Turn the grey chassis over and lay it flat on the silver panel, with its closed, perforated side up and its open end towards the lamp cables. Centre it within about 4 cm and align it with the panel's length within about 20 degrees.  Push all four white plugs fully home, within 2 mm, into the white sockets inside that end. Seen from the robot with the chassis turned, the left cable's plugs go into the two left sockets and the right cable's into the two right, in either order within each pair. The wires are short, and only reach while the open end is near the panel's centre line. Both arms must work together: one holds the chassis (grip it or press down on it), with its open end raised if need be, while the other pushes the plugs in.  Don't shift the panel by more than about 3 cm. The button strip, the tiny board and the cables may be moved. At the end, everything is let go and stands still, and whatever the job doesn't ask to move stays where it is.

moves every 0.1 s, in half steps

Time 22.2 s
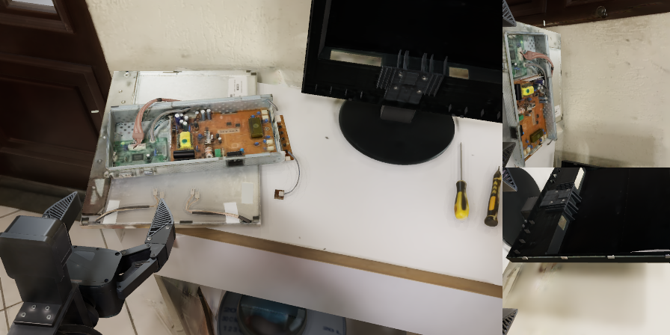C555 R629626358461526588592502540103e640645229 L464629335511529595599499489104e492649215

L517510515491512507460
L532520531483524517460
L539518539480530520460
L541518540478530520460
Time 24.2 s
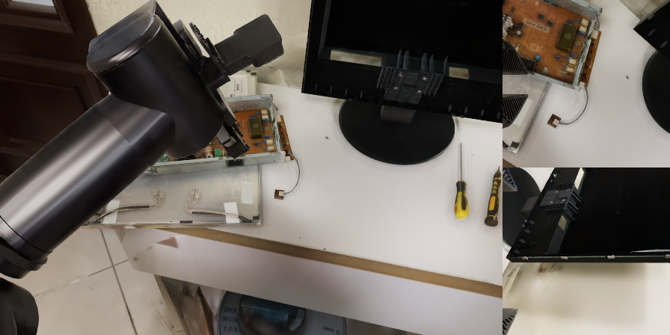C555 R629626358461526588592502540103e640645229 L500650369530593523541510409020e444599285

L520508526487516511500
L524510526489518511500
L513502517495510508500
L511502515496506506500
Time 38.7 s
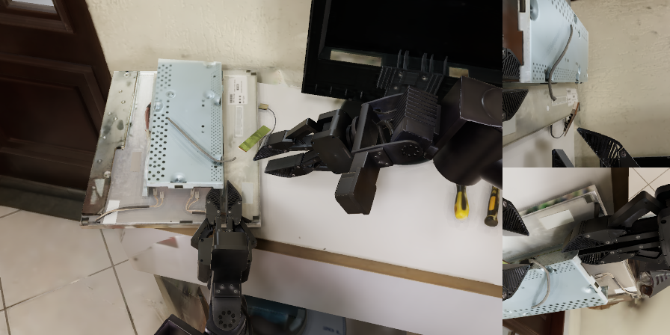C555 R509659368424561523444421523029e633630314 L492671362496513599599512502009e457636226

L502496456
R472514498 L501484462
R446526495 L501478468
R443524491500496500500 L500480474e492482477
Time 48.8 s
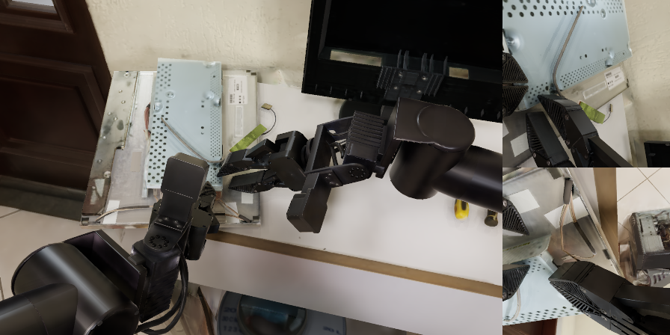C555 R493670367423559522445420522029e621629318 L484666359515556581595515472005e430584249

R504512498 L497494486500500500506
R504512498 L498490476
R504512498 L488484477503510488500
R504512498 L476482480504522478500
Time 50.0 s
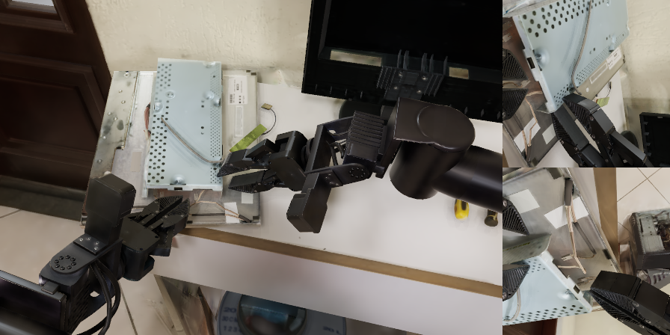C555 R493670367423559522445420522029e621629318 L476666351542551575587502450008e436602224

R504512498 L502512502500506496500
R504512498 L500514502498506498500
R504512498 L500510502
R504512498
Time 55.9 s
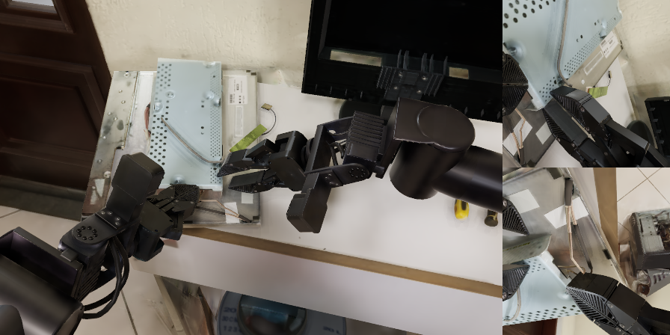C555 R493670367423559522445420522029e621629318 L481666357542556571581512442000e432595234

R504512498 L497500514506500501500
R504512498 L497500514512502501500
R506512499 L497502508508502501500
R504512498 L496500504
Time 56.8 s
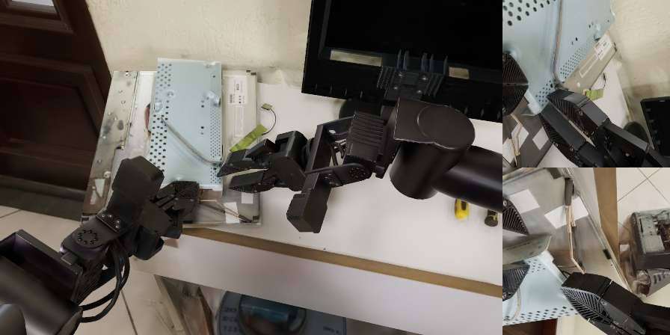C555 R493670367423559522445420522029e621629318 L480666358543552573580516442000e431594237

R504512498
R504512498
R504512498
R504512498
R504512498
R504512498
R504512498 L500500498500500500514
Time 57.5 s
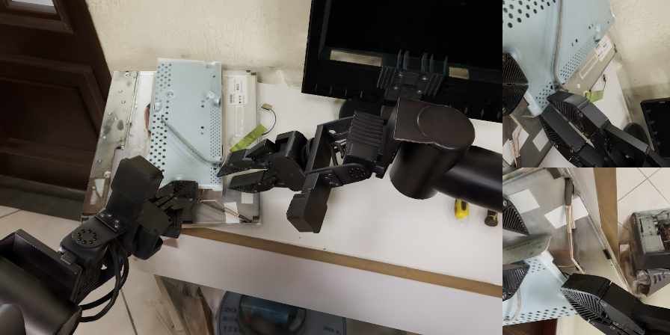C555 R493670367423559522445420522029e621629318 L480666359543552574580516442000e431594237

R504512498 L500500496500500500509
R504512498 L495496488500500500506
R504512498 L492494475
R500512496 L467500481499492490500
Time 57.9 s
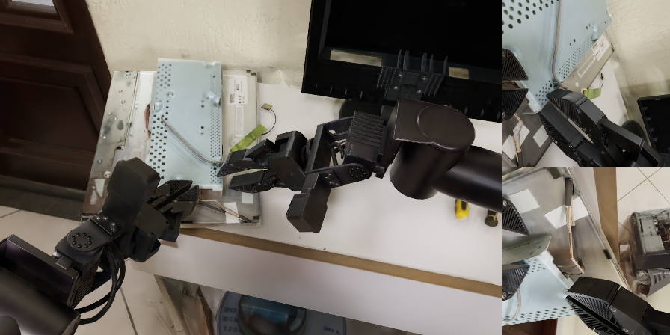C555 R493670367423559522445420522029e621629318 L479663357544551574580515442008e433597231

R497512492e498494506 L445510489498486480500
R495512490e498492506 L428522496496484476500
R493512485 L428526502496484476500
R491512483 L451530510497490486500
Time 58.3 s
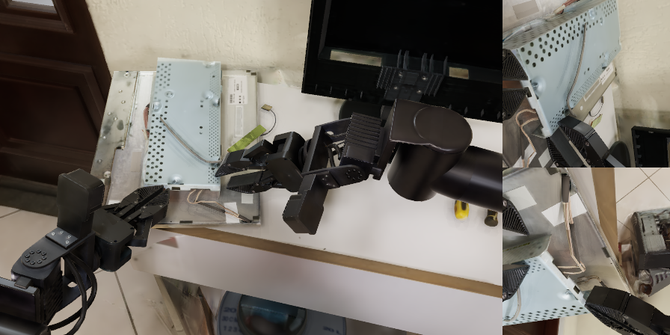C555 R492670367423559523445420522029e621628318 L467667356544545578587501450008e434602228

R490512481 L476530518
R494512481 L495522514
R497512484 L495514510e503514508
R497512486 L498514504e506518501
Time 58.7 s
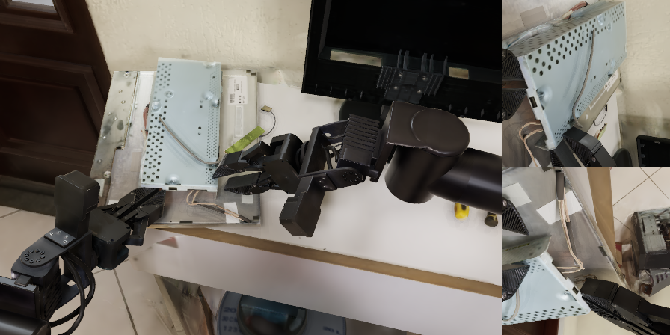C555 R491670366423559524445420522029e620628318 L466670359544545578587500450008e434603232

R497512486 L498518500
R499512486e499492506 L498514498
R499512486e499492506 L498508498
R501512488 L500504498500500502492
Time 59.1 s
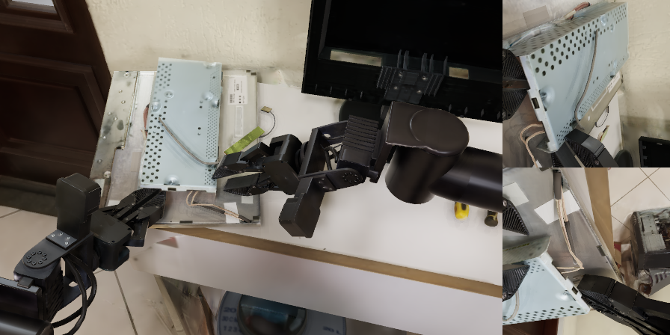C555 R491670366423559523445420522029e621627319 L466672359544545578587500451006e434605232

R499512490 L500506498498500502492
R499512490 L500504498
R501512490
R501512490
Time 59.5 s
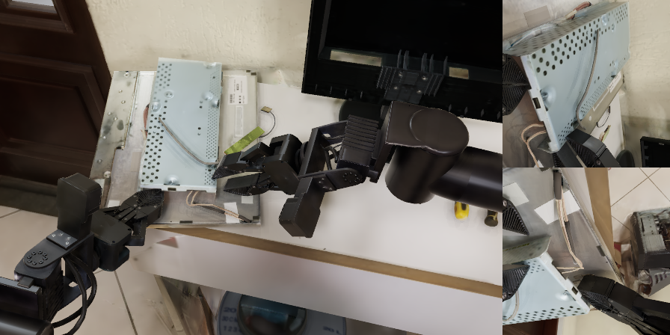C555 R491670366423559523445420522029e621627319 L466672359544545578587500451000e434604232

R499512490
R499512490 L500492498500504500500
R501512490 L500482496500508500500
R501512490 L497484488500518500500
R499512490 L496490480500526500500
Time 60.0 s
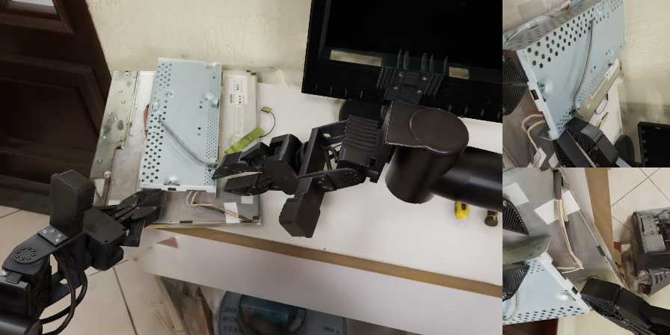C555 R491670366423559523445420522029e621627319 L467670356552545572581499442000e434602233

R499512490 L492498481500522502500
R501512490 L494502496502512502500
R501512490 L498506502502508500500
R499512490e501492506 L502506504502506500500
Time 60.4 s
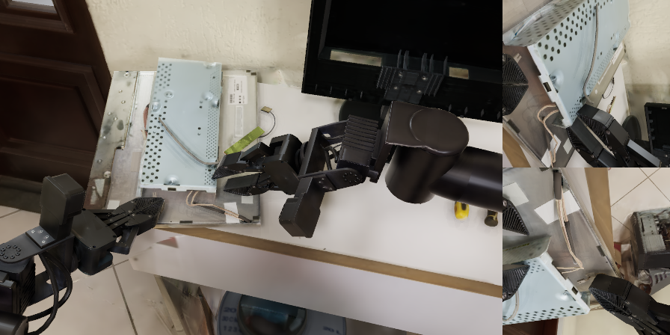C555 R491670366423559523445420522029e621627319 L466672354559546567575499434000e433603234

R499512490e501490508 L499502506
R501512490 L500498504502502500514
R503512490 L500498502502502500509
R503512490 L500496502502500500507
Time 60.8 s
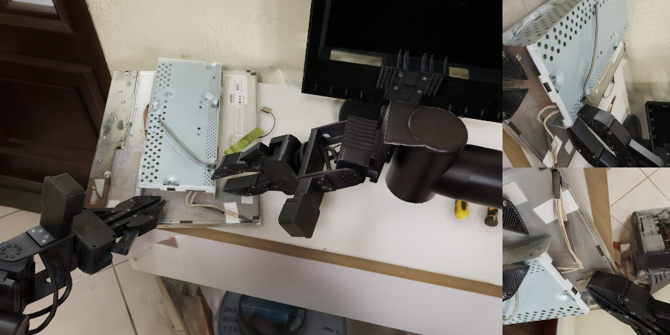C555 R491670366423559523445420522029e621625320 L466672355559546567575500433008e434604235

R501512490 L500496502
R501512490
R501512490
R501512490 L496496500500496500500
R501512490 L492496497500490500500
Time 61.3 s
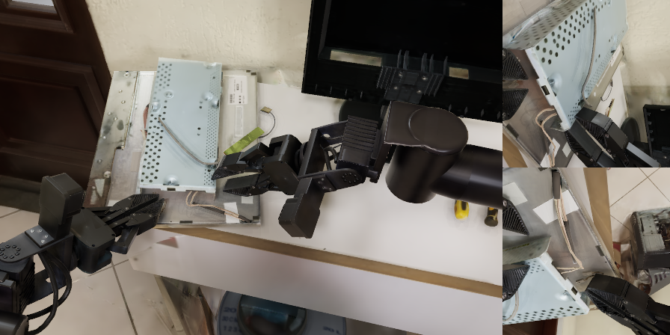C555 R491670366423559523445420522029e621625320 L465671355558545568576500435008e434604235

R501512490 L493500493500492500500
R501512490 L499508490e503504488
R501512490 L501506494
R501512490
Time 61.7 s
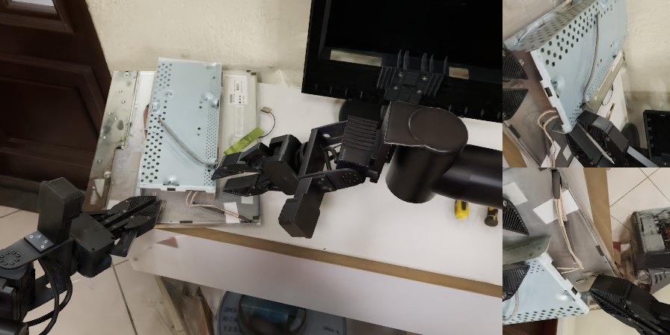C555 R491670366423559523445420522029e621625320 L464671354556545570578501438008e434603233

R501512490
R501512490
R501512490
R501512490
R501512490
R501512490
R501512490
R501512490
R501512490
R501512490
R501512490 L498502498
R501512490 L496504498500504500500
R501512492 L496506496
R501512492 L494506499500504500500
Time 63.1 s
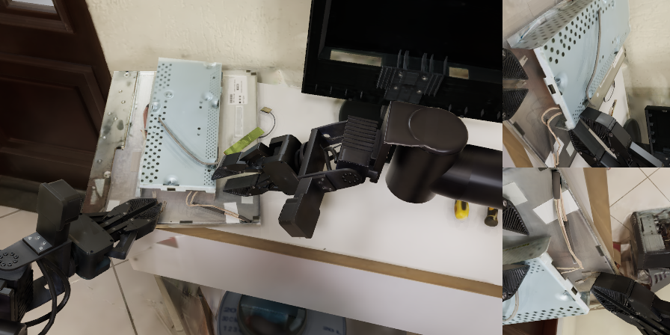C555 R491670366423559523445420522029e621625320 L465672353558545568576500435008e434604233

R501512490 L496504500
R501512490 L496504502
R501512492 L496504500500498500491
R501512492 L496504498500498500491
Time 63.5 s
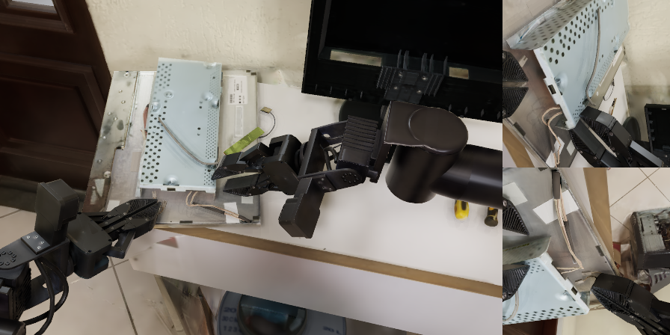C555 R491670366423559523445420522029e621625320 L464672353558545568576500435003e434604233

R501512490 L498504498498500500495
R501512490
R501512490 L498504500
R501512492
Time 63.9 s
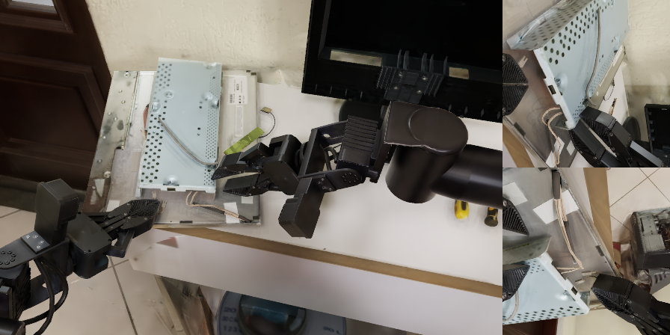C555 R491670366423559523445420522029e621625320 L464672353558545568576500435001e434604233

R501512492 L498492500500496502500
R501512490 L500482500500494504500
R501512490 L498472500501488510500
R501512492 L492470501503480516500
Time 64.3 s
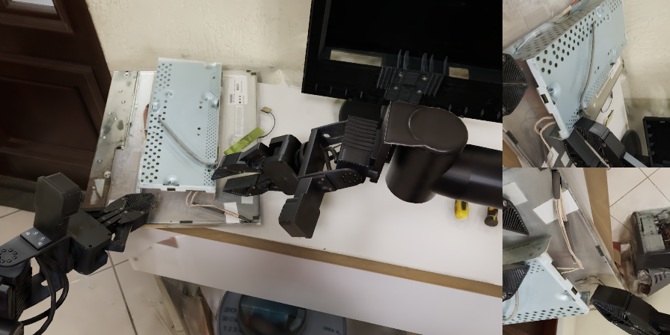C555 R491670366423559523445420522029e621625320 L462668355549548573581505442001e433600230

R501512492 L487470493503478516500
R501512490 L476464494503476514500
R501512490 L484472499503486508500
R501512492 L500484500
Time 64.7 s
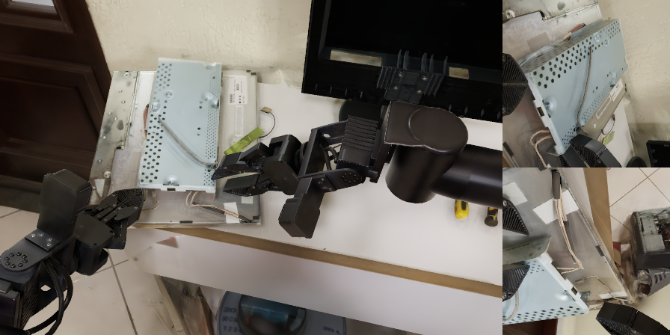C555 R491670366423559523445420522029e621625320 L459664354536551578587513452001e436601222

R501512492 L502494500
R501512490 L502492504
R501512490 L502492504
R501512492 L502494502
